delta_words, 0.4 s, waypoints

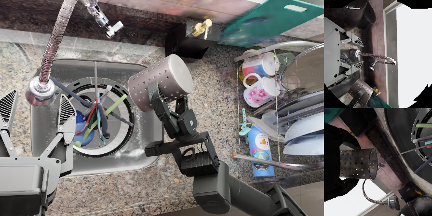R 223 509 100, -43 0 90, -71 -61 -34, 96. L -21 414 27, 8 55 83, 100 0 -9, 61. Camera 700, 41 91 4, 91 -41 0

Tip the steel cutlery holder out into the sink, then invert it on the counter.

R left 10 up 54 near 16 tipaway 10 cw 1 tipright 15 close 41 L near 1 tipaway 0 close 1
